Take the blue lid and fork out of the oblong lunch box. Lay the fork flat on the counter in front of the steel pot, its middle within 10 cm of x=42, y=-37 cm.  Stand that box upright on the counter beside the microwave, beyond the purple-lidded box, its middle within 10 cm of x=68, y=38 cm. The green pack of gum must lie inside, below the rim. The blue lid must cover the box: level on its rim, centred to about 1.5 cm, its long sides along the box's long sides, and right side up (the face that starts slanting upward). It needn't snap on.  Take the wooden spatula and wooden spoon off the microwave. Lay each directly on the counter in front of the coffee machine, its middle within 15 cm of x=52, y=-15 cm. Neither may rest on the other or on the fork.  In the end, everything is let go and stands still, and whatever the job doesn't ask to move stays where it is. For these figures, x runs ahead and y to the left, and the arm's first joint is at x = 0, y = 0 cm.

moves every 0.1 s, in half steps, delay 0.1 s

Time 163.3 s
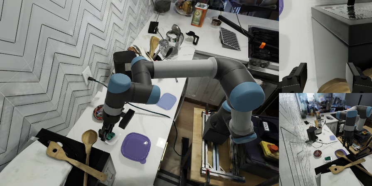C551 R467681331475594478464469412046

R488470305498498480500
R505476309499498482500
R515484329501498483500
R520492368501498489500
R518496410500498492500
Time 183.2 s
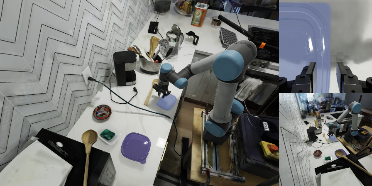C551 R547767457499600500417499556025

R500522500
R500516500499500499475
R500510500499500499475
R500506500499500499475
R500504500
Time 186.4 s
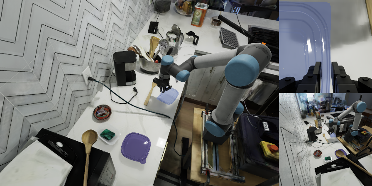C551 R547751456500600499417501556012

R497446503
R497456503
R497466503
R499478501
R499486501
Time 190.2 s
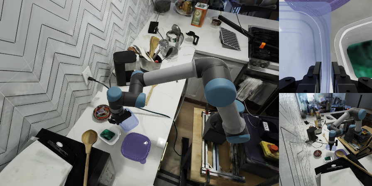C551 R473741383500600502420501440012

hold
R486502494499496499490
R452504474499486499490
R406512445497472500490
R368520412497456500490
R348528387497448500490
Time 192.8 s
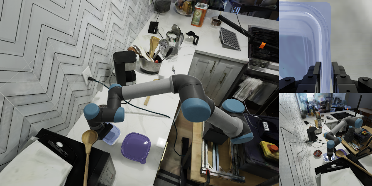C551 R446751363499600500444500417012

R504518502500500497513
R504512502500500497513
R504510502500500497513
R503506500500500500512
R501504501
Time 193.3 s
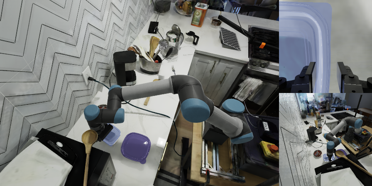C551 R446753363500600500444500417026

hold
hold
hold
hold
hold
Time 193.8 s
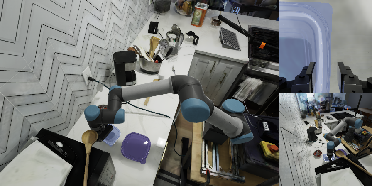C551 R446754363500600500444500417026

R499496501
R499484501
R499472501
R499462501
R499456501
R499452501
R499450501
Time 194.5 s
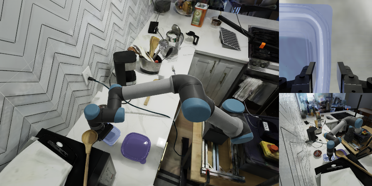C551 R447751363500600500444500417026

R499448501
R499446501
R497450500
R497460500
R497472500
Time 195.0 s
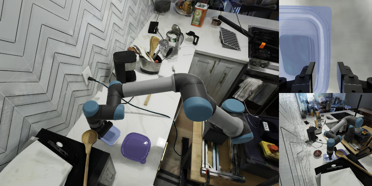C551 R447744363500600500444500417026

R497482500
R497488500
R497492500
R499494501
R499496501
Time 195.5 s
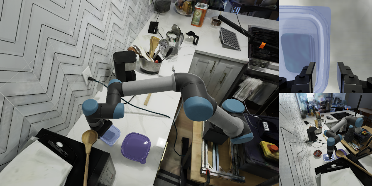C551 R446742363500600500444500417026

hold
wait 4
R510476499499506499500
R538408495496520498500
R583320490492540497500
R631240483487560495500
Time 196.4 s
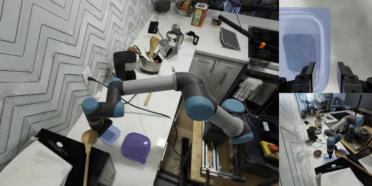C551 R448737363500600499442499419026

R620276486489552497500
R649256483487558495500
R615326487490542495500
R628324486490544495500
R614356488490538495500
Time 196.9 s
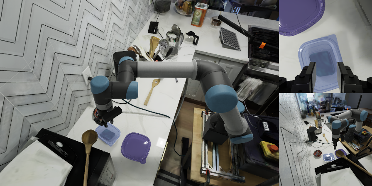C551 R465702361500600494422496437026

R587396491493528495500
R558434493494520497500
R534468496497510497500
R517488498
R510498499
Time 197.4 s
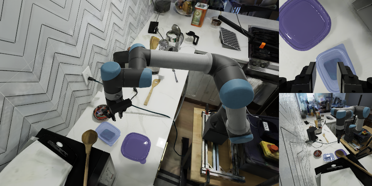C551 R477687359500600490414495449026

R504502499
R503504500
R501504499
hold
R491498490500504503500
R468488462498510507500
R437474416497522511500
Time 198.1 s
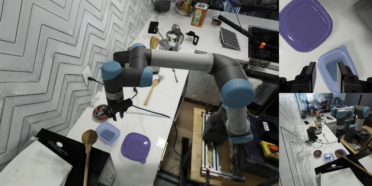C551 R478687359501599490414496450026

R407462365492534518500
R387450314488544522500
R382444275482550525500
R408456313484540518500
R420458302479540519500
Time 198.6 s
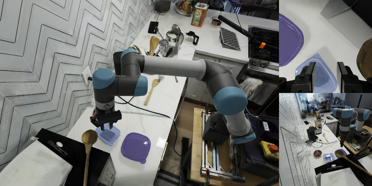C551 R465681339490599486407486467026

R435462304477538516500
R448464309478536515500
R462472340481528512500
R475482387485520508500
R486490429491510505500
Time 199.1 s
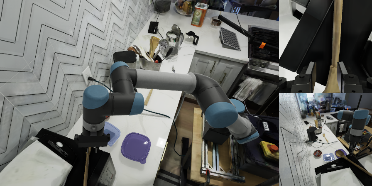C551 R456675312479596479404476487026

R492496459494506503500
R495500477
R496500487
R496502490
R496502493
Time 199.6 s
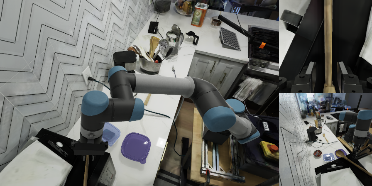C551 R454674306477595477404475492026

R497502494
hold
hold
hold
hold
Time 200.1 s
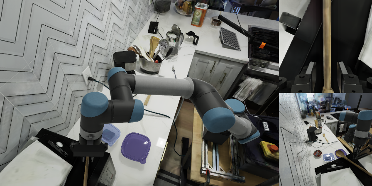C551 R454674305477594477404474492026

hold
R498508510
R494516517
R490524525
R487528531
R487530533
R487530536
R487530536
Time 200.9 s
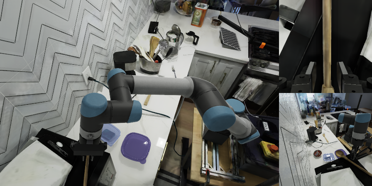C551 R452678308477595477404475492026

R490524531
R491524519
R491524511
R493526504
R493524501
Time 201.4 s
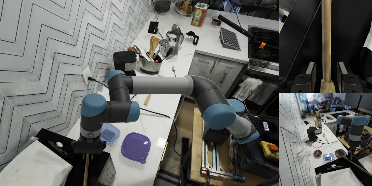C551 R451683311477595477404474492026

R493526501
R494524500
R494522500
R497518500
R497516500
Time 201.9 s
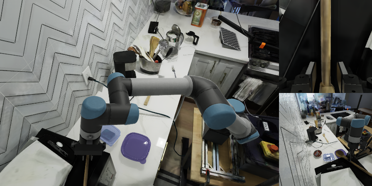C551 R450686310476594477404474492026

R500512500500498500475
R500510500501498499475
R500508500501498499475
R500506500
R500504500500500500482
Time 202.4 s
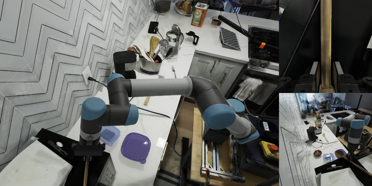C551 R449688310477594477404474491014

R500502500500500500489
R500502500500500500489
R501502501500500500489
hold
hold
hold
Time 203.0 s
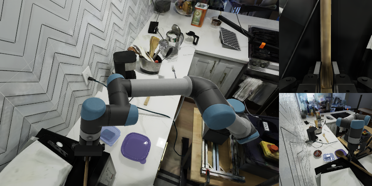C551 R449688310476594477404474491011

hold
R501490501
R501478501
R501466501
R501456501
R501462501
R501470501
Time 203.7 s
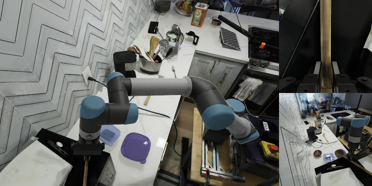C551 R449685310477594477404474491011

R500480500
R500488500
R500492500
R500494500
hold
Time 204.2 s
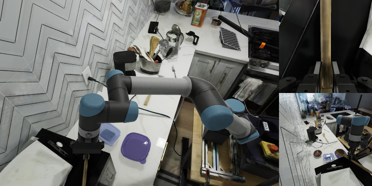C551 R450682310477594477404474491011

hold
hold
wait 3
R499500511
R504498540500502497490
R509496584500506494490
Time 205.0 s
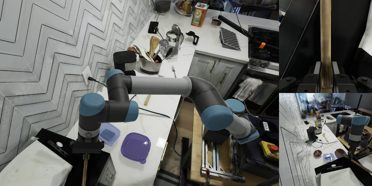C551 R450682310477594477404474491011

R521490635499508493490
R537488686499512490490
R559490725498514489490
R585494753496516490490
R576496702498514491490
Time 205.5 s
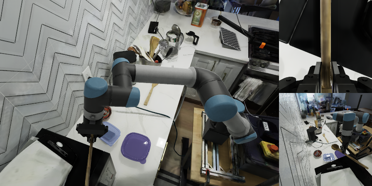C551 R453681331480595478402478495011

R597504707495514491490
R617512705495516491490
R642522712493518490490
R618520665493514493490
R630526655493514493490
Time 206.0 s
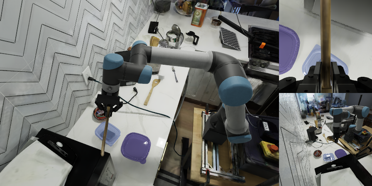C551 R468683363483596477401484503011

R634532638493514493490
R636536625493514493490
R627534609493512495490
R601528581494510497490
R568518551496506498490
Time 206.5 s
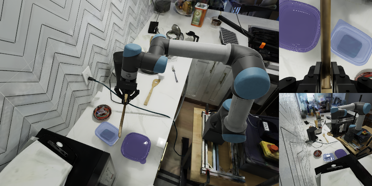C551 R487687384486596475401488511011

R541510530
R522506515
R511502509
R507500505
R504498504
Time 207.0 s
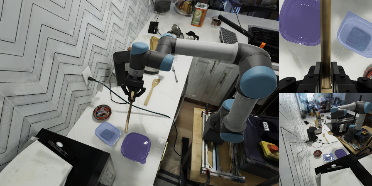C551 R494689389486595474401489513011

hold
hold
hold
R498512515
R500542562501504501490
R509590632503506503490
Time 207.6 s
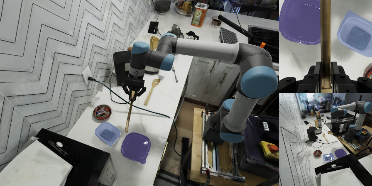C551 R494690390485595474402488513011

R529644709504510504490
R528628685503510503490
R560666735504512504490
R553628677503508503490
R592666719504512504490
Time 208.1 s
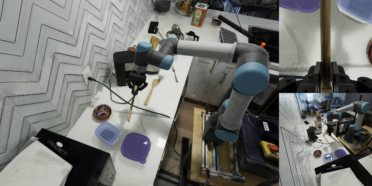C551 R498706415482595476403486517011

R577630668503508503490
R624668704506512503490
R602630653504510502490
R649662678506512503490
R620624632504510502490
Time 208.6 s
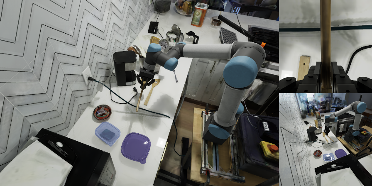C551 R512728444479595480404483522011

R663648643504512502490
R692658636506512503490
R661628605504510502490
R670626591504510502490
R655610567504510502490
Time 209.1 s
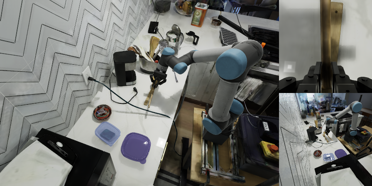C551 R535749465476596484406481527011

R629590547503508503490
R592564530501506501490
R557540515
R531522507
R514514503
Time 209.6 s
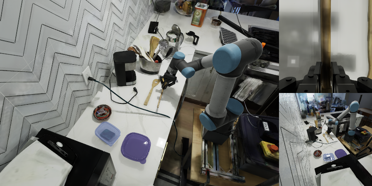C551 R553760473474595486407479531011

R506508500
R503506500
hold
hold
hold
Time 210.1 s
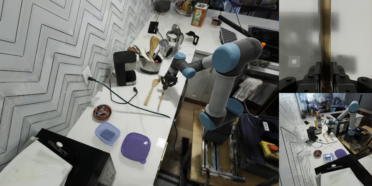C551 R554762473474595486407479531011

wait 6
R499510501
R499522501
R499534501
R500534500
R500532497
R502530496
